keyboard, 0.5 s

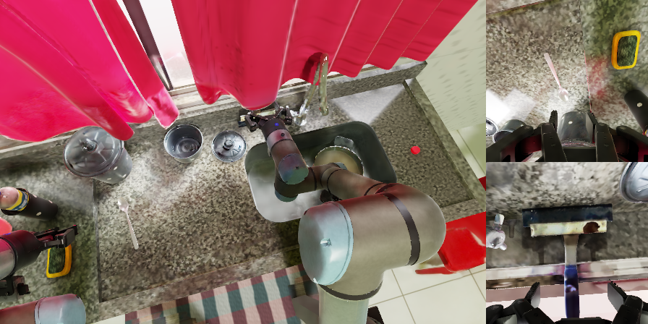R 67 777 516, -23 35 91, -97 -4 -23, 88. L -440 668 83, 4 92 39, -100 7 -6, 42. Camera 919, 0 93 37, 100 0 0

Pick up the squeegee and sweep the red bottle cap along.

R> a4 f3 w17 i1 q1 x38
